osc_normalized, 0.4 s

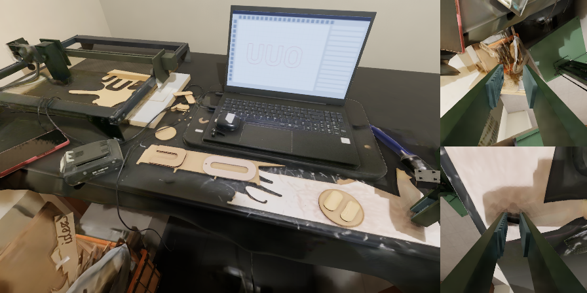R 313 -372 23, 0 1 -100, 86 -52 0, 17. L 338 376 126, 1 0 -100, -57 -82 -1, 27. Base. Head -3 44. Camera 141 -5 377, 71 -2 -70, -3 -100 -1

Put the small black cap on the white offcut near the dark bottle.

[0.000, 0.003, -0.030, 0.004, -0.003, 0.005, 0.26, 0.000, 0.000, 0.000, 0.000, 0.000, 0.000, 0.40, 0.000, 0.000, 0.000, 0.000, 0.000]
